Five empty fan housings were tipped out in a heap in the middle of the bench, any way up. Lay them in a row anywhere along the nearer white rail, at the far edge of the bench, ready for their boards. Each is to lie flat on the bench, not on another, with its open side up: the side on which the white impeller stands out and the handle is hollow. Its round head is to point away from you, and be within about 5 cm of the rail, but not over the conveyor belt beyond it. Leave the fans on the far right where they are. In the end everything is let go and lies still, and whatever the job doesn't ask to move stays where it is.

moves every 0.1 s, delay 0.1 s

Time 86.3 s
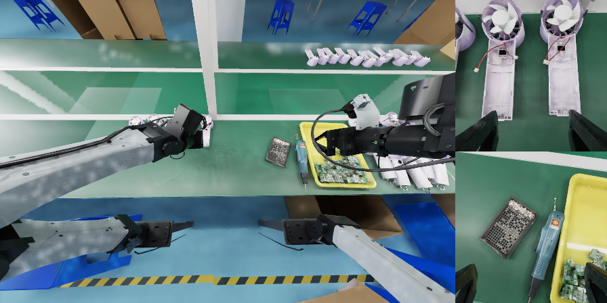C563 R579587300490582556598500518090 L461614321498579561600501502059

L456446490496509500500
L456448488495510500500
L460453486494510500500
L464455486495510500500
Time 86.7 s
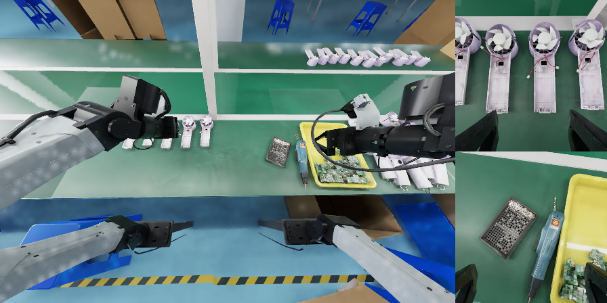C563 R579587300490582556598500518090 L444597320499581559600500502059

L476465488496510500500
L485474488496510500500
L497483491498509499500
L502487494499507499500
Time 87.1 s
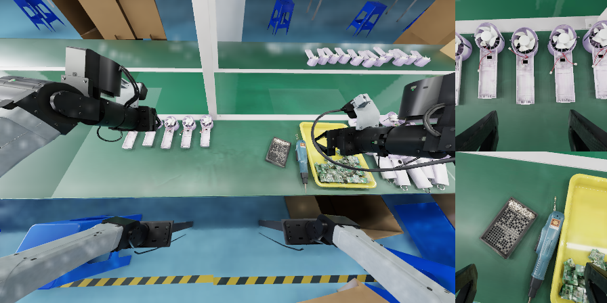C563 R579587300490582556598500518090 L433588318500584554600501498059

L504489497501506498500
L504487499503504498500
L503487501504503498500
L503486502504503498500
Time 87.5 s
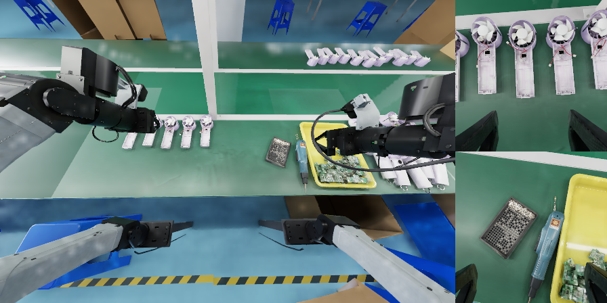C563 R579587300490582556598500518090 L433589317501586552600501495059

L502487502504502498500
L501489502504502499500
L501494500
L501498501
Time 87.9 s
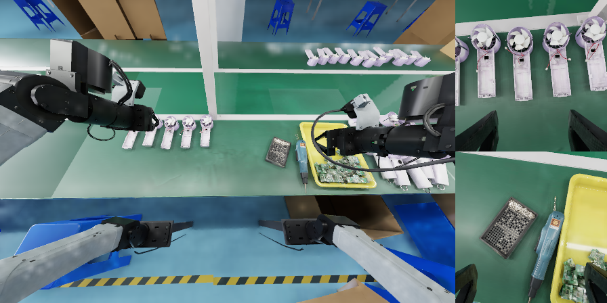C563 R579587300490582556598500518090 L434586317504584554600500493059

hold
hold
hold
hold
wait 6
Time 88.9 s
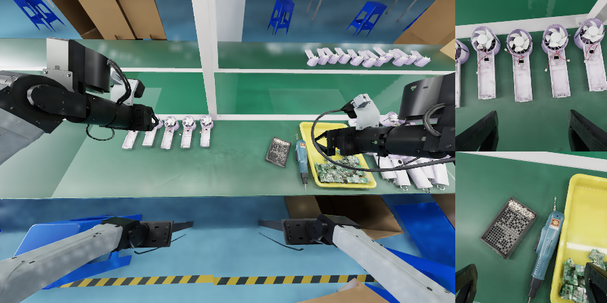C563 R579587300490582556598500518090 L434585317504583555600500492059

hold
hold
hold
hold
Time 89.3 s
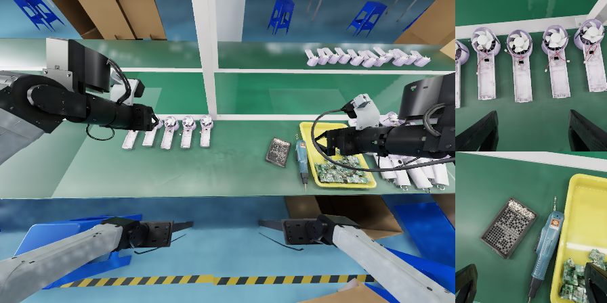C563 R579587300490582556598500518090 L434585317504583555600500492059

done
